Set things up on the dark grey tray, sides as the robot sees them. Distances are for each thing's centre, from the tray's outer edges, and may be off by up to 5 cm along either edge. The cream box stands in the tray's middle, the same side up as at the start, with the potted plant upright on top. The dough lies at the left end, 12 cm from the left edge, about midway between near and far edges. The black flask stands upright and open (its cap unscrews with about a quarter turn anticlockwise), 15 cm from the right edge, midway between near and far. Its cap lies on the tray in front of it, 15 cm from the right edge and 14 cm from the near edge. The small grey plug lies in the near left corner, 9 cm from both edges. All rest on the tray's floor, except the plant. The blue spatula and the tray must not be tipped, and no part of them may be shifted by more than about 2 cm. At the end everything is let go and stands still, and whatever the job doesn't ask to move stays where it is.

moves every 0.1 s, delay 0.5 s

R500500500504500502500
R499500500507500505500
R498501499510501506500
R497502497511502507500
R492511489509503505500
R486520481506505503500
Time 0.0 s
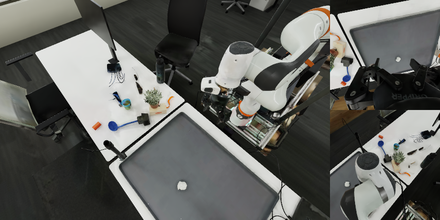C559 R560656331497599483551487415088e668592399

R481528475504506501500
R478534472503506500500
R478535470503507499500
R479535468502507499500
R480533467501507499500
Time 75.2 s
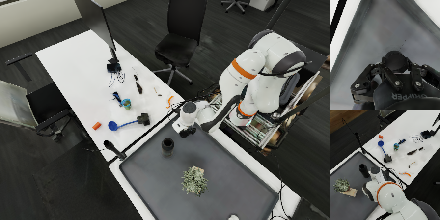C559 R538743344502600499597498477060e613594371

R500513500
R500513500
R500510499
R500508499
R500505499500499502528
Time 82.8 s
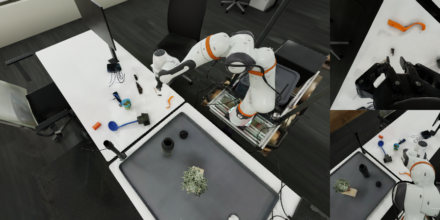C559 R495731438499600503472502404036e592609393

R493511499497501499500
R494511499497501499500
R495510499
R496508500
R498504501
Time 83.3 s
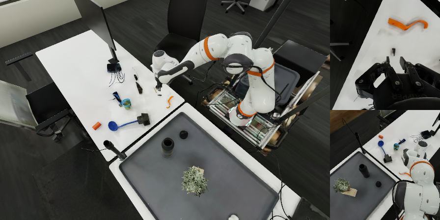C559 R494732439499600503470502405036e590611394

hold
R501498501
R501497500
R502498500
R502498499
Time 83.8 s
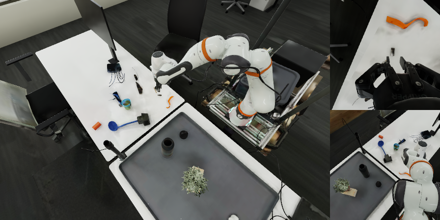C559 R493736439500600500468501405036e588613394

R502499499
R502499499
R502499499
R502499499
R502499498
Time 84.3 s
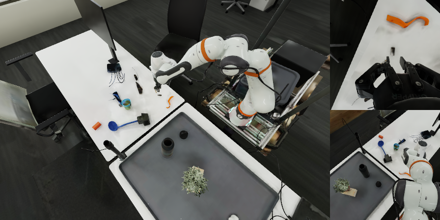C559 R492736439500600500469500405036e588614394

R502499498
R502499498
R502499498
R502499498
R502499498
R502499498
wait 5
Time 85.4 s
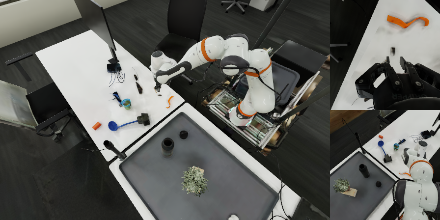C559 R493735439500600500469500405036e588614394

hold
R499506500
R499511499
R499520498
R498527498
R496533500
R494536502
R493536503
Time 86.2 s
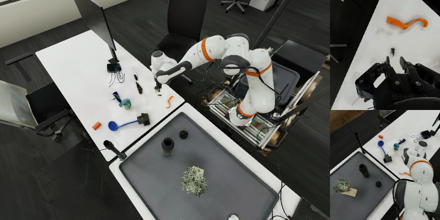C559 R494735438501600500469500405036e588613394

R493534504
R492529504
R492524505
R491518505
R491514505
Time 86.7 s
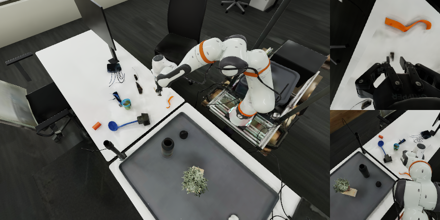C559 R495744437502600499469500405036e586616395

R490512505
R490511505
R490510505
R490511505
R490510505501499501464
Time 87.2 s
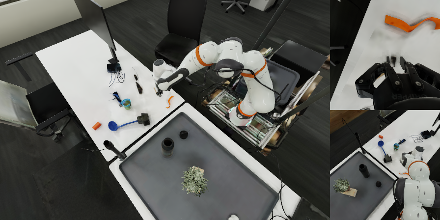C559 R496751437502600499469500405036e584619396

R490509505501499501464
R490508505501499502467
R489507505501499502477
R490507505501499502487
R491507504501499501487
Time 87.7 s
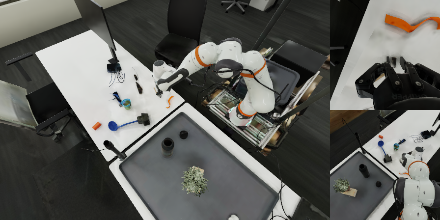C559 R496752437502600499469500405033e583620396

R493507503500500500487
R496507502
R499507501
R501507500
R502507499
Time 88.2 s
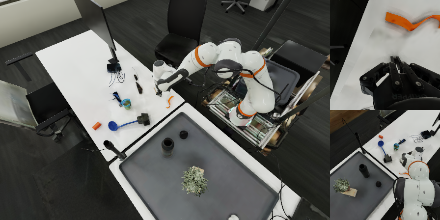C559 R494752437500600500470500405013e583620396

R503507499
R503507499
R503503499
R503498499
R503487499
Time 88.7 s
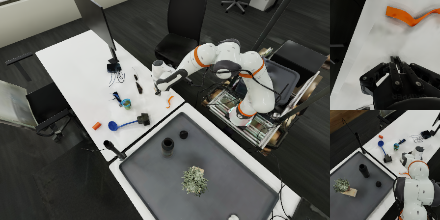C559 R492752438499600500469500405013e583621396

R503476499
R503472499
R505470498
R508474498
R510480498
R511486498
R511489498
R511490498
R510490499
R508492500
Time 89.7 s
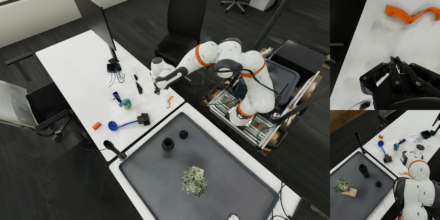C559 R490747438498600500470499405013e583619396

R507495499
R505499499
R503501499
R501502500
hold
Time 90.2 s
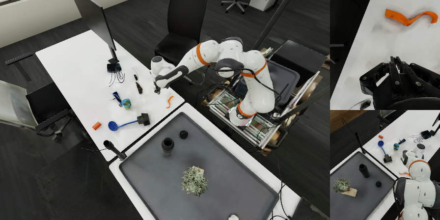C559 R492744438500600499469499405013e584618396

R498501501
R498501501
R498501501
R498501501
R498501501
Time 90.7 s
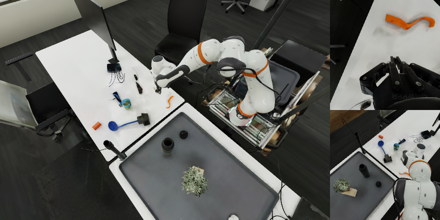C559 R494744438501600499470500405013e585617395

R498501501
R498501501
R498501501
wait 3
R501496498
R502491496
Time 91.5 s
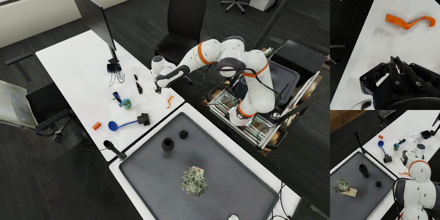C559 R493744438501600500469500405013e586616395

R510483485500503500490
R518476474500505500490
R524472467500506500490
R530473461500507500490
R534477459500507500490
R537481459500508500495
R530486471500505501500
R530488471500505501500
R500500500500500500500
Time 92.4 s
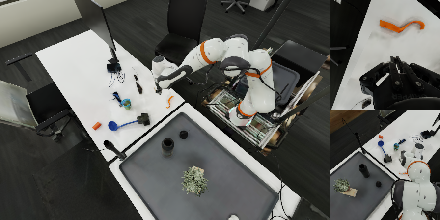C559 R496738430501600500464500407005e589611391

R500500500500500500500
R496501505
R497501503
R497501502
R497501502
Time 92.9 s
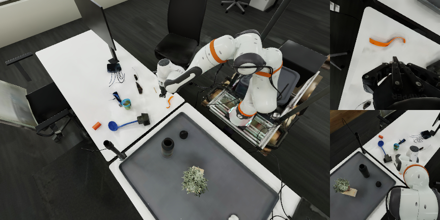C559 R504735419500600500458500409000e596604386

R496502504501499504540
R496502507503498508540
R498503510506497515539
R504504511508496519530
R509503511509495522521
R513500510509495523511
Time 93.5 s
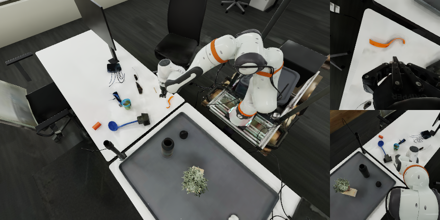C559 R503735420500600501458500409003e597604386

R514496508508495524500
R514494507507495522500
R514493506506496517500
R512493508506497515500
R509495508506497515500
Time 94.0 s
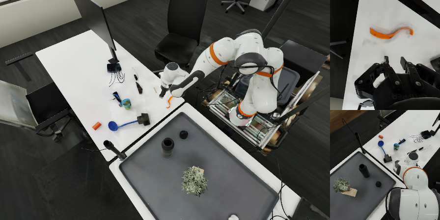C559 R499738425475596512461501408043e598603387

R507497508506497515500
R507501507506497513500
R506503507505497511500
R504503504504498507500
R503501501502498504500
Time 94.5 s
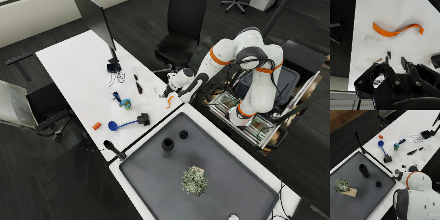C559 R501737428451586518464499407042e599604393

R502499500
R502497499
R502497500
R503498500
R503498500
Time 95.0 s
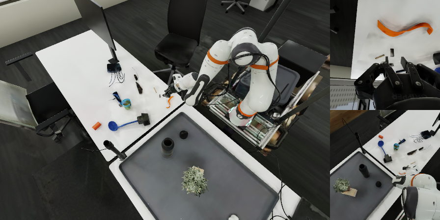C559 R502738430440577522465500406042e597607400

R504499501
R503499501
R502499500
hold
R500498499
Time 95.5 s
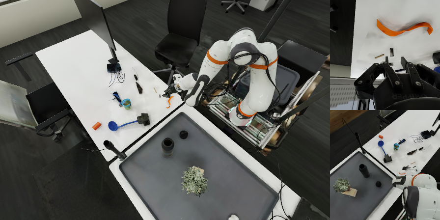C559 R502737430439577521466499406042e597607401

hold
hold
hold
hold
hold
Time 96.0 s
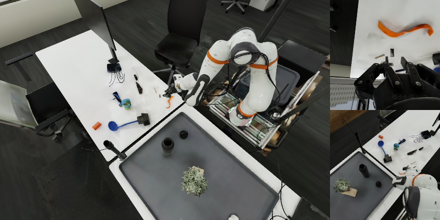C559 R502737430439576521467500406042e597607402

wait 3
R498504501
R495507501
R491512503500501499500
R487517504
R483522506
R480525508
R479527510
R478527511
R478526511
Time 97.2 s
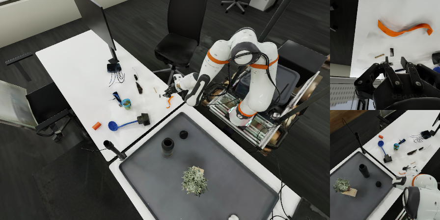C559 R502737430439577521467500406042e597608402

R478525510
R480523509
R482522509
R485519508
R487516508
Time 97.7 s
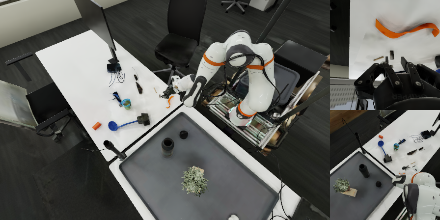C559 R498743431440577521467500406042e593612403

R490513507
R491511506
R492510505500502500460
R493510505500501500460
R493510505500501499461
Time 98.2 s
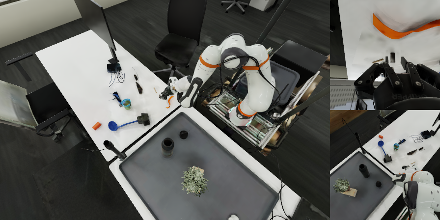C559 R495747432440577521467500406042e589616404

R494509504501501499471
R495507503501501500481
R498505500500501500487
R501505499500500499487
R503505500500500499487
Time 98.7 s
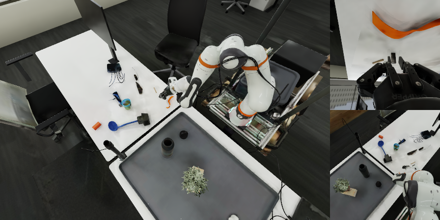C559 R494748433440577521467500406019e588617405

R503505500
R504505500
R503505500
R504505500
R504505500
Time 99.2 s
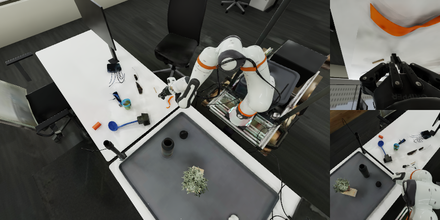C559 R492748434440576522466500406014e587618404

R504505500
R504501500
R504496500
R504485500
R504474500
R504470500
R504466499
R506472498
R508479497
R510485496
R511489496
R510489497
R510489497
R508489498
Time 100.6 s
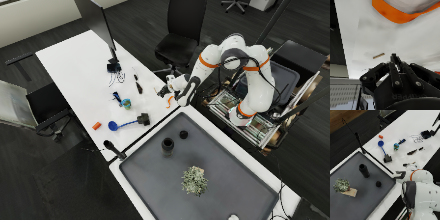C559 R490742435440576522466500406014e589615403

R507491498
R504494499
R502498500
hold
R499503501
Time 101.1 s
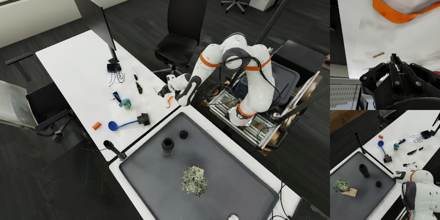C559 R491741434440577522466501406014e591613402

R498503501
R497503501
R497503501
R497502501
R497502501
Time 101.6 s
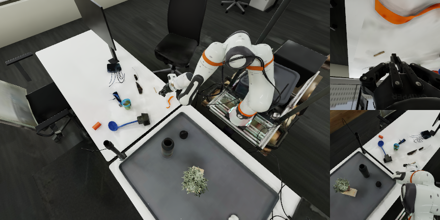C559 R493739433440577522466501406014e593611401

R497502501
R497502501
R497502501
R497501501
R497500501
R497499500
R498499500
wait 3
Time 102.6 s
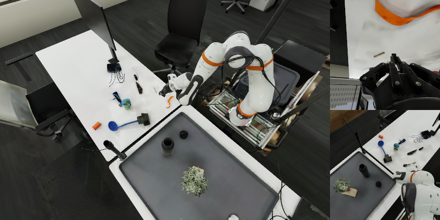C559 R493740434441577522466501406014e592612401

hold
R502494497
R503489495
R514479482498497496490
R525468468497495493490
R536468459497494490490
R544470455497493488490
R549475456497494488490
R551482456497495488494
